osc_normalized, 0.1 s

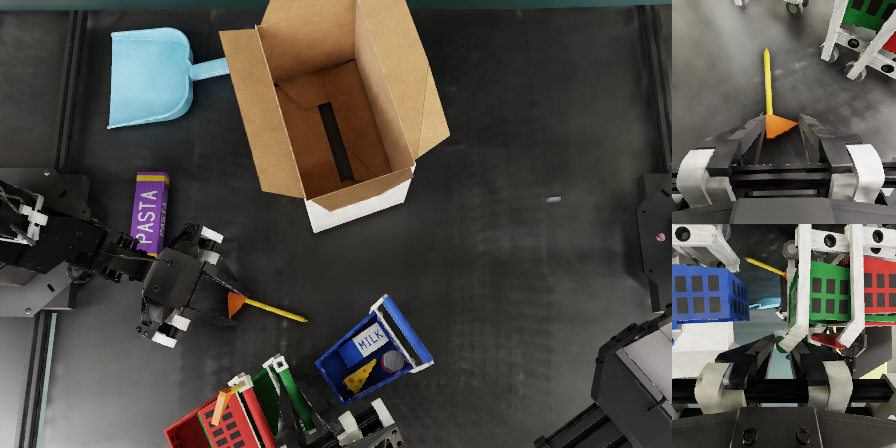R -197 70 129, 73 46 -50, -51 86 5, 11. L -83 171 21, -27 -71 -65, -93 36 0, 33. Camera -165 8 802, 24 3 -97, 1 -100 -3

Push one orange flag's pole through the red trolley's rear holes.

[0.000, 0.000, 0.000, 0.000, 0.000, 0.000, 1.00, 0.001, 0.016, 0.020, -0.006, 0.003, -0.068, 0.35]
